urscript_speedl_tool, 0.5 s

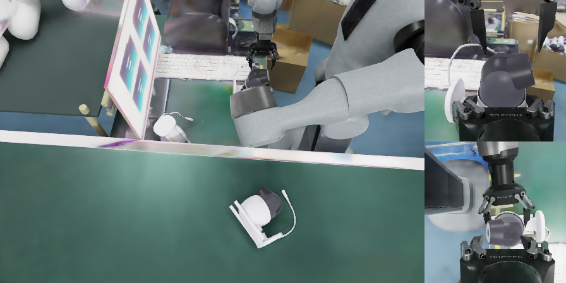R 187 805 724, 10 99 -6, -99 10 7, 71. L 176 901 728, -2 46 89, 100 -2 4, 87. Camera 947, 0 89 46, 100 0 0

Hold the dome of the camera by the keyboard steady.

speedl(in_tool([0.001, 0.000, 0.016, 0.01, -0.04, -0.04]), a=5) # right
rq_move(80) # right
speedl(in_tool([0.000, 0.000, 0.000, 0.00, 0.00, 0.00]), a=5) # left
rq_move(81) # left
